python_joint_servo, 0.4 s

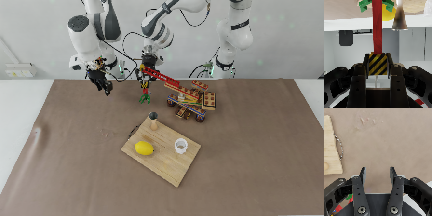R joints 2 -19 8 -131 3 112 46, 445 -316 219, -1 0 -100, -60 -80 0, 50. L joints -65 10 -11 -126 99 117 47, 380 -126 187, 96 -12 -26, 14 99 3, 29. Camera 1043 -50 897, -59 1 -81, 1 100 1
right.servo_j([0.034, -0.324, 0.139, -2.278, 0.049, 1.961, 0.808])
right.gripper.move(0.050)
left.servo_j([-1.129, 0.167, -0.196, -2.192, 1.722, 2.036, 0.826])
left.gripper.move(0.029)

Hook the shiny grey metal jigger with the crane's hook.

left.servo_j([-1.124, 0.121, -0.195, -2.235, 1.738, 2.051, 0.817])
left.gripper.move(0.000)
